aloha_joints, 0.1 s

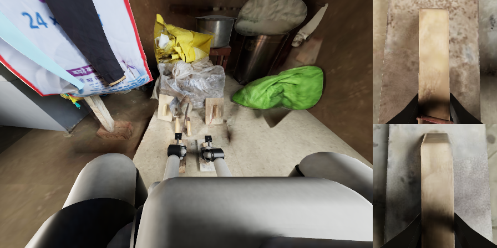R joints 26 -3 -14 -107 -6 51 11, 467 -84 55, 56 0 -83, 1 -100 1, 24. L joints 27 -2 -11 -117 -12 61 1, 464 109 81, 53 -3 -85, -5 -100 1, 23. Torso joints 21. Base. Camera 62 60 752, 70 0 -72, 0 -100 0
[0.471, -0.035, -0.195, -2.038, -0.214, 1.065, 0.011, 0.25, 0.448, -0.049, -0.236, -1.866, -0.097, 0.893, 0.193, 0.27, 0.021, 0.000, 0.000, 0.000]

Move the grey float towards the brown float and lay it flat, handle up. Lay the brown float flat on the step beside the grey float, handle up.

[0.470, -0.035, -0.201, -2.028, -0.187, 1.057, 0.037, 0.00, 0.446, -0.050, -0.239, -1.857, -0.083, 0.889, 0.211, 0.00, 0.021, 0.000, 0.000, 0.000]
